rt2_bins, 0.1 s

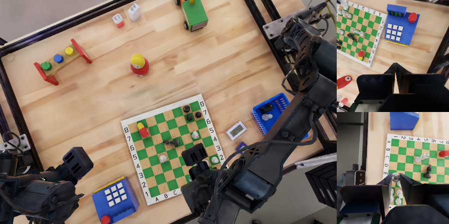R -256 3 86, 1 42 -91, 100 0 1, 16. L -110 270 143, -13 -22 -97, -28 94 -18, 0. Camera -115 16 704, 10 -5 -99, -42 -91 0

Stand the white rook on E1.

0 127 128 122 128 128 127 252 128 128 128 128 128 128 255
